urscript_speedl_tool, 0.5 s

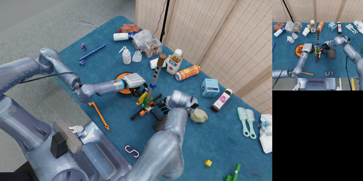R 87 759 310, -85 49 20, 52 71 47, 29, tips -8 95 117, -22 122 143, -24 79 88, -41 80 80, -57 82 66. L 25 760 375, 36 86 -36, 76 -4 64, 21, tips -1 98 117, 19 117 148, 19 78 80, 37 82 73, 54 83 64. Camera 850, 0 89 46, 100 0 0

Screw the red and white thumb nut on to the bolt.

speedl(in_tool([-0.005, 0.000, 0.002, 0.01, -0.02, 0.00]), a=5) # right
rq_move(149) # right
set_thumb([0.000, 0.000, 0.000]) # right
set_index([0.000, 0.000, 0.000]) # right
set_middle([0.000, 0.000, 0.000]) # right
set_ring([0.000, 0.000, 0.000]) # right
set_little([0.000, 0.000, 0.000]) # right
speedl(in_tool([0.000, 0.000, 0.000, 0.00, 0.00, 0.00]), a=5) # left
rq_move(255) # left
set_thumb([0.000, 0.000, 0.000]) # left
set_index([0.000, 0.000, 0.000]) # left
set_middle([0.000, 0.000, 0.000]) # left
set_ring([0.000, 0.000, 0.000]) # left
set_little([0.000, 0.000, 0.000]) # left
